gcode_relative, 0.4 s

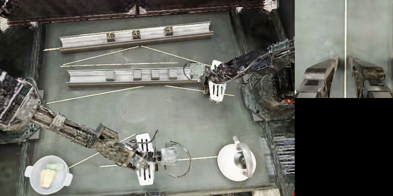R 45 -231 15, 7 29 -95, -97 24 0, 21. L -201 -18 12, 0 -40 -92, -100 -1 0, 21. Camera -283 11 831, 36 -2 -93, -8 -100 0

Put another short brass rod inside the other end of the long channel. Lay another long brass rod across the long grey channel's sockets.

T1 G91 G1 X-0.1 Y1.7 Z1.2 A0.5 B0.1 C0.0 S15.5
T2 G91 G1 X0.8 Y-1.8 Z1.1 A0.1 B0.1 C-0.3 S15.9
